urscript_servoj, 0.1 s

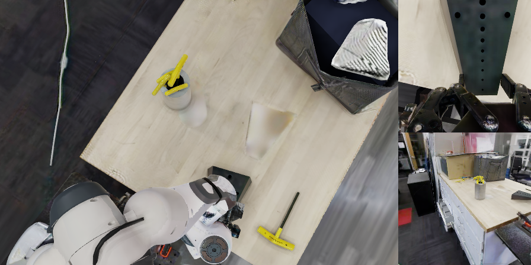R joints -3 16 -23 -155 84 166 56, 303 -213 62, 20 5 -98, 24 -97 0, 64. Camera 280 -167 1435, 17 11 -98, 52 -86 -1
servoj([-0.0601, 0.2784, -0.4035, -2.7072, 1.4705, 2.8975, 0.9823])
rq_move(71)

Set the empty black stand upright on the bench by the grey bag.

servoj([-0.0617, 0.2825, -0.4067, -2.6968, 1.4548, 2.8905, 0.9974])
rq_move(185)
